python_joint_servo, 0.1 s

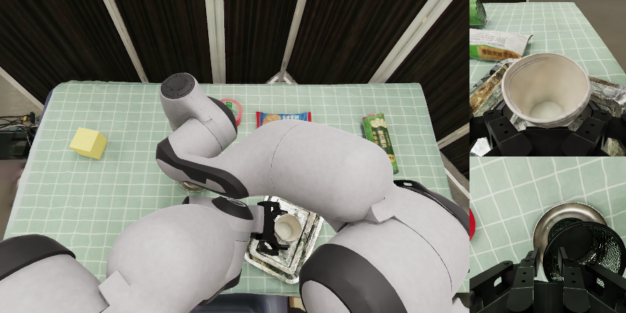R joints 8 38 30 -100 -24 131 108, 546 126 86, -1 0 -100, -97 23 1, 24. L joints -39 22 1 -141 -115 133 115, 334 -151 44, -1 -82 -57, -100 2 0, 82. Camera 230 -1 852, 37 2 -93, 6 -100 1
right.servo_j([0.139, 0.671, 0.526, -1.740, -0.427, 2.290, 1.877])
right.gripper.move(0.024)
left.servo_j([-0.685, 0.384, 0.025, -2.453, -2.003, 2.330, 2.015])
left.gripper.move(0.082)

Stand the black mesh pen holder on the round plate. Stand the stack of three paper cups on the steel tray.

right.servo_j([0.137, 0.662, 0.529, -1.738, -0.420, 2.282, 1.872])
right.gripper.move(0.038)
left.servo_j([-0.676, 0.365, 0.029, -2.471, -1.987, 2.326, 2.009])
left.gripper.move(0.085)
